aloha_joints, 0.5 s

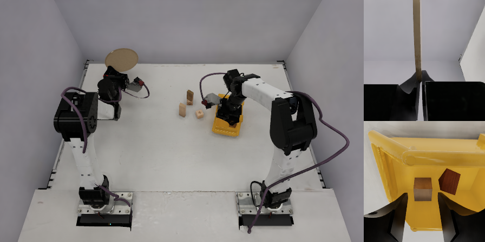R joints 15 114 81 -52 -8 -60, 356 -215 57, 2 17 -99, 99 -16 -1, 46. L joints 0 123 57 67 2 94, 562 340 159, 100 -1 -2, -2 0 -100, 5. Camera -115 15 870, 49 0 -87, 0 -100 0
[0.002, 2.148, 0.988, 1.170, 0.028, 1.645, 0.05, 0.259, 1.986, 1.409, -0.914, -0.142, -1.055, 0.50]

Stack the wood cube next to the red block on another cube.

[0.002, 2.148, 0.988, 1.170, 0.028, 1.645, 0.00, 0.257, 2.014, 1.368, -0.852, -0.143, -1.040, 0.50]
